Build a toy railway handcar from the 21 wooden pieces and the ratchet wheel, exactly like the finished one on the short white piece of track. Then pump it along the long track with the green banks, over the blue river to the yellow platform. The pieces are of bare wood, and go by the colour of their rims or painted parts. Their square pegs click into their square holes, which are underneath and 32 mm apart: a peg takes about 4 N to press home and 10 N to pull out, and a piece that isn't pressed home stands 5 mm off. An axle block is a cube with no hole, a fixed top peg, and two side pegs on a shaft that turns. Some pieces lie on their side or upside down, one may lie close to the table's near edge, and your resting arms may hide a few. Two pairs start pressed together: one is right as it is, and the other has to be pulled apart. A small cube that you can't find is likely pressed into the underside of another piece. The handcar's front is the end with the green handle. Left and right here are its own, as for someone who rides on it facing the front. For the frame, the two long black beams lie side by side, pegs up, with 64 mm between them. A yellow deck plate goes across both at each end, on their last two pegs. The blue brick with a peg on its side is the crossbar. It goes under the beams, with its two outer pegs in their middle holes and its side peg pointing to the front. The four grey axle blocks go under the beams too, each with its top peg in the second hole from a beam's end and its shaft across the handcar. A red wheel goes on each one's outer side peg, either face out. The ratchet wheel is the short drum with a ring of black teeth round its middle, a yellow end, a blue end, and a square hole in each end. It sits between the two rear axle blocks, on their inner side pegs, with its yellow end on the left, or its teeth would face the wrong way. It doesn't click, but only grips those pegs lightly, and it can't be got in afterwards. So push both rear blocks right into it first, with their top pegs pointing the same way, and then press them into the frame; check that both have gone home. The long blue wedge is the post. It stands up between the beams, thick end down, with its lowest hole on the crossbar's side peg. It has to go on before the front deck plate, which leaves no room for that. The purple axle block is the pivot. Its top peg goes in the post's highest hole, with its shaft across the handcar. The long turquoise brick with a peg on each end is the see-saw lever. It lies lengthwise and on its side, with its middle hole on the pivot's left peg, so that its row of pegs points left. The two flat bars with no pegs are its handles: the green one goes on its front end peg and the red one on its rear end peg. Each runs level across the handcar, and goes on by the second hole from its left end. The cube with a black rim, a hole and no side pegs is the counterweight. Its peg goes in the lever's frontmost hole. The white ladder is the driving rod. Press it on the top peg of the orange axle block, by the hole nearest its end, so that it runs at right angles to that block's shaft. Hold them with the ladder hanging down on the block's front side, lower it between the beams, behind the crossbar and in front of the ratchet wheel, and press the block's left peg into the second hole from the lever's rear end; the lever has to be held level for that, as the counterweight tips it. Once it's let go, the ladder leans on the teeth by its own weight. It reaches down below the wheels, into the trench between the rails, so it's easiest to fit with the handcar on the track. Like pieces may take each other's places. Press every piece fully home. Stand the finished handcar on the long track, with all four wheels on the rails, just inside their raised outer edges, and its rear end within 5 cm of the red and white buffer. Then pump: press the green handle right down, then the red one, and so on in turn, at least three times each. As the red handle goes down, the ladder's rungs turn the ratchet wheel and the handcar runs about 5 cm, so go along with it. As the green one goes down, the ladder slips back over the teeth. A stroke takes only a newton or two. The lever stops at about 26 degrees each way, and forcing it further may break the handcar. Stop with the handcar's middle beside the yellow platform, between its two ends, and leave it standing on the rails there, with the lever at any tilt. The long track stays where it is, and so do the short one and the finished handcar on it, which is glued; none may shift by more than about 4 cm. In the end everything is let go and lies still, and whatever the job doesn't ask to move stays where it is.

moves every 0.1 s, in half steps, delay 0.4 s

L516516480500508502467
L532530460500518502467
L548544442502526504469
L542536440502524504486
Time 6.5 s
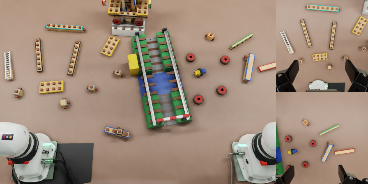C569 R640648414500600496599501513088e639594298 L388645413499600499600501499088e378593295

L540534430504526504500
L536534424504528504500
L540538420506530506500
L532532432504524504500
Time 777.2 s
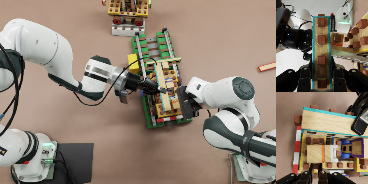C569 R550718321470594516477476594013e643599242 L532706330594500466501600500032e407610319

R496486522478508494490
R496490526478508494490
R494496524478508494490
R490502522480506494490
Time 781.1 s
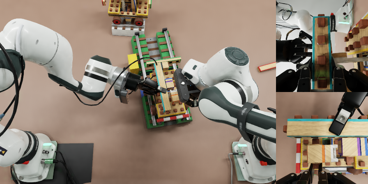C569 R548711325475597498483498598013e638597246 L532706330594499466501600500032e407610319

R508490494
R508490494
R506490496
R504494498
hold
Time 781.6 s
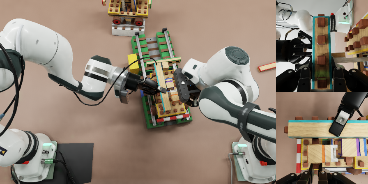C569 R548710325475597498483498598013e638597245 L532706330594499466501600500032e407610319

hold
hold
hold
hold
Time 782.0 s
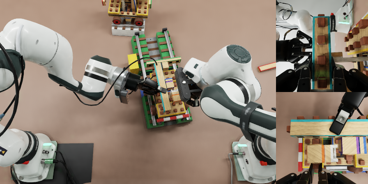C569 R549709324476597497483499599013e639598244 L532706330594499466501600500032e407610319

R500502500
R498504500
R498504500
R496504500
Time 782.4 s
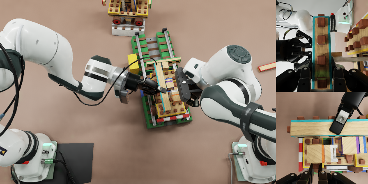C569 R549709324476597497484499599013e639598244 L532706330594499466501600500032e407610319

R496504500
R494504500
R494504500
R494504500
R494504500
R494504500
R494504500
R494504500
R496504500
R496502502
R496502504
R496502504
R496502504
R496502502
R496502502
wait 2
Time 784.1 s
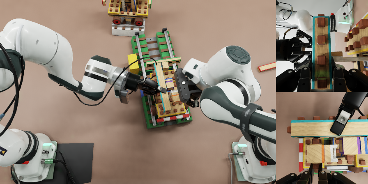C569 R549709324476597497484499599013e639598244 L532706330594499466501600500032e407610319

hold
hold
hold
hold
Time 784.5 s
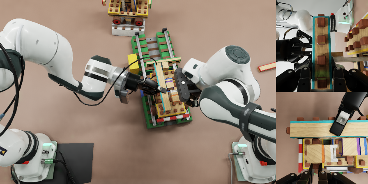C569 R548709324476597497484499599013e638597245 L532706330594499466501600500032e407610319

hold
hold
hold
R500500502
hold
R498500502
R496500502
hold
R496500500
R496500500
R496500500
R494500500
R494500500
R496500500
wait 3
R496500500500502500490
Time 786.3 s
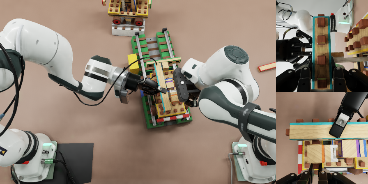C569 R548709324476597497484499599013e638597245 L532706330594499466501600500032e407610319

R496500500
R492500498 L500500502
R490498498 L502498502
R486496496 L502496502
R480494494502500502490 L504494502500502498490
R476494494502498504490 L506492502
R474492494502494504490 L508490502
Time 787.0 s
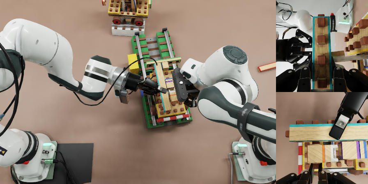C569 R547709324476597497485499599013e638597246 L532706330594499466501600500032e407610319

R476492494500496506490 L510490502
R476492494500496508490 L510488504
R476492492500498508490 L510490504
R476492490500500508490 L510488502
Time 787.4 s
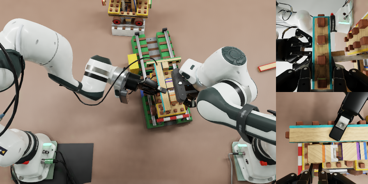C569 R546709324476597498485498599013e637597245 L532706330594500466501600501032e407610319

R476490490500502506490 L510488502
R478490490 L510488502
R478488490500502504490 L510488502
R478488492500498502490 L510490502
R482492494 L508492502
R486494494498498504490 L506494500
R490496494 L502496500
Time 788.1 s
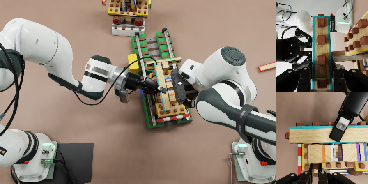C569 R546709324476597498485498599013e637597246 L532706330594500466501600501032e407610319

R494498496498500504490 L500498498
R496500496
R498500498 L498500498
R500500498
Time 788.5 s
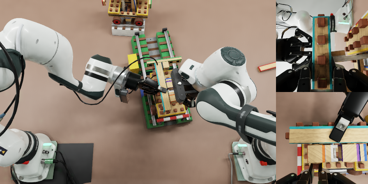C569 R546709324477597499485498599013e637597246 L532706331594500465501600501032e407610320

R502500498
L498500498
L496500496
L496500496
L496500496
L496500496
L496500496
L496500496
L498500496
L498500496
L498500496
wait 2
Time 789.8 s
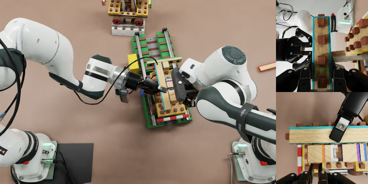C569 R546709324476597498486499599013e637597246 L532706331594498465502600500032e407610320

hold
hold
hold
R504502500500500498490 L496502500500498502490
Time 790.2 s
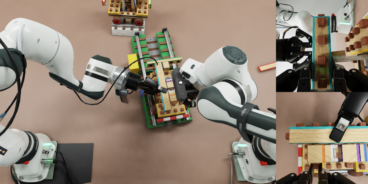C569 R546709324475597497485499599013e637597246 L532706330594498465502600500032e407610320

R508502502 L494502500
R510504502 L492504500
R512506502500502496490 L492506498
R512506502 L492506498
R512506502 L492506498
R512506502 L492506498
R512506502 L492506498
R512506502 L492506498
R512506502 L492504498
R512506502 L492504498
R512506502 L492504498
R512506502 L492504500
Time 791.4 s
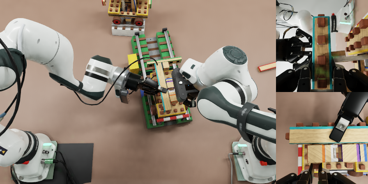C569 R546709324475597497485499599013e638597246 L532706330594498466502600500032e407610320

R512506502 L492504500
R512506502 L492504498
R512506502 L492504498
R512506502 L492504498
R512506502 L492504498
R512506502 L492504498
R508502500500502498490 L494502500
R504500498 L498500500500500500490
R504500498500502500518
R504500498500502500518
R504500498500500500518
R500496498500500500507
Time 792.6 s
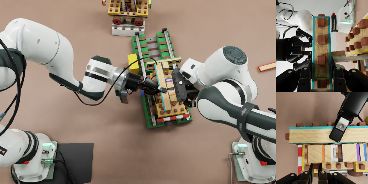C569 R546709324475597497485499599013e638597246 L532706330594498466502600499032e407610320

R490488500
R488484500
R488484500
R488486500
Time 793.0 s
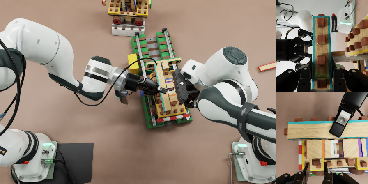C569 R548711323476597496485500599031e638597246 L532706330594497466502600499032e407610320

R490490498
R494496496
R498500496
R508476496
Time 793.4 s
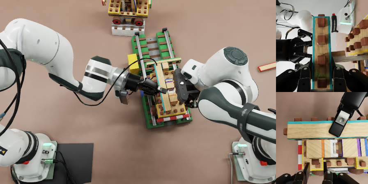C569 R548710324476597497485499599031e638597246 L532706330594497466502600499032e407610320

R516450496
R544456512
R568474528502498498500
R590500536504498496500
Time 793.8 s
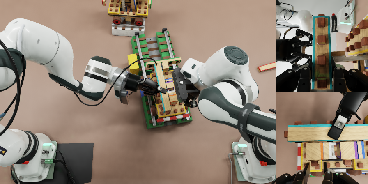C569 R547709324475597498485498599031e638597245 L532706330594498466502600499032e407610320

R602524540504496492500
R608536542504496492500
R608540544504496492500
R582530532502496494500
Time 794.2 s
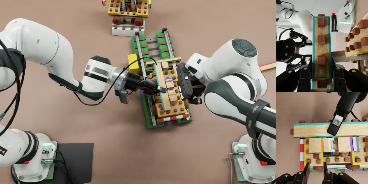C569 R551702326474597496485500599031e641599242 L532706330594498466502600499032e407610320

R582530532504496494525
R584530534504494492525
R596532540504494492523
R580528534504496494509
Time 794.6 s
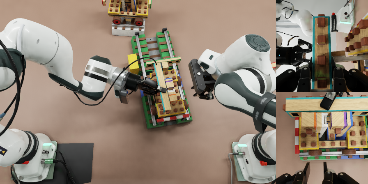C569 R563706331476597497485500599031e642600240 L532706330594498466502600499032e407610320

R582528534504496494500
R584532536504496494500
R594536540506496494500
R578530534504496494500
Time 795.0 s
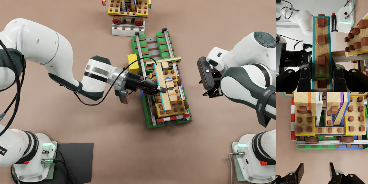C569 R574709336479598496483500599056e641599240 L532706330594498466502600499032e407610320

R580534534504496494500
R582536536504494494500
R590540542504494492500
R574536534502496494500
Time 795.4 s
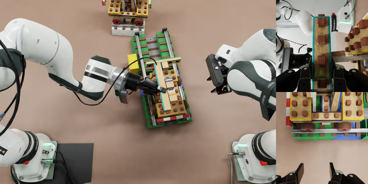C569 R584712340480598497483500598056e640599241 L532706330594498466502600499032e407610320

R576540536500496494500
R578544538500494494500
R588550544498494492500
R570546534498494494500
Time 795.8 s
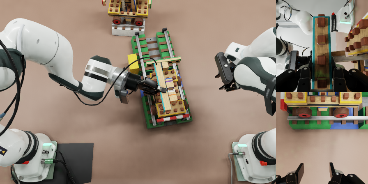C569 R595714345482598499482498598056e638599242 L532706330594498467502600499032e407610320

R572550536496494494500
R576550538496494494500
R586550542498494494500
R570544536496496496500
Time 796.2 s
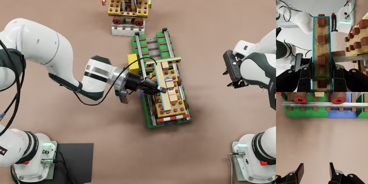C569 R605717350484599500481497598056e637598244 L532706330594498467502600499032e407610320

R570544538496494496500
R574546542496494494500
R584548548498494494500
R566542540496494494500
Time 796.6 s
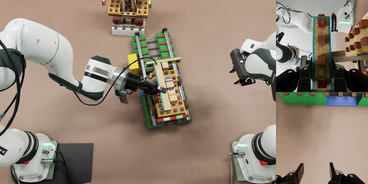C569 R615721354486599500480497598056e635595251 L532706330594498466502600499032e407610320

R570544540496494496500
R574546542496492494500
R584550548496492494500
R570546538496494496500
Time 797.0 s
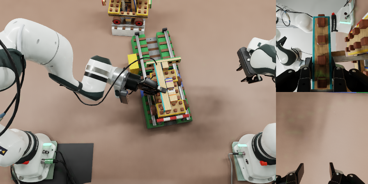C569 R626724358488599501480497598056e634593258 L532706330594498466502600499032e407610320

R572548540496494496500
R576550542496494496500
R586552546496492494500
R568548536496494496500
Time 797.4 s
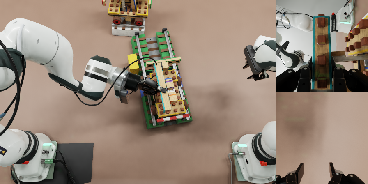C569 R636727363490600501479497598056e635592266 L532706330594498466502600499032e407610320

R572552538496494496500
R576554540496492496500
R586556544496492494500
R570550536496492496500
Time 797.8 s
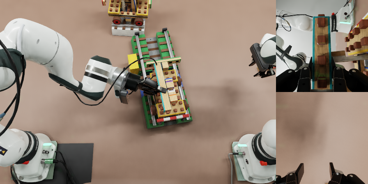C569 R646730368492600501478497598056e637591275 L532706330594498466502600499032e407610320

R572554538496492496500
R576556540496492494500
R586558544496492494500
R570554534496494496500
